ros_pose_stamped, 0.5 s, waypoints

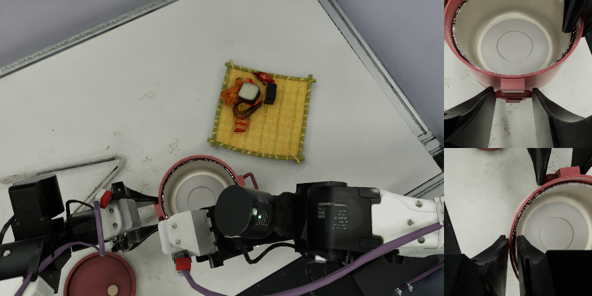R 179 10 180, 21 68 -70, 96 -27 3, 8. L 256 71 153, -17 -93 -33, -99 17 3, 40. Camera 158 2 775, 23 -14 -96, -48 -88 1
right_pose: {position: {x: 0.1785, y: 0.0103, z: 0.1796}, orientation: {x: -0.732, y: -0.561, z: -0.317, w: 0.223}}
right_gripper: {position: 0.0081}
left_pose: {position: {x: 0.2562, y: 0.0706, z: 0.1526}, orientation: {x: 0.534, y: -0.618, z: 0.364, w: 0.448}}
left_gripper: {position: 0.0397}

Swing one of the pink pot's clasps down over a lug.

right_pose: {position: {x: 0.1788, y: 0.0073, z: 0.1773}, orientation: {x: -0.734, y: -0.562, z: -0.314, w: 0.215}}
right_gripper: {position: 0.0000}
left_pose: {position: {x: 0.2609, y: 0.0878, z: 0.1342}, orientation: {x: 0.532, y: -0.623, z: 0.365, w: 0.442}}
left_gripper: {position: 0.0355}
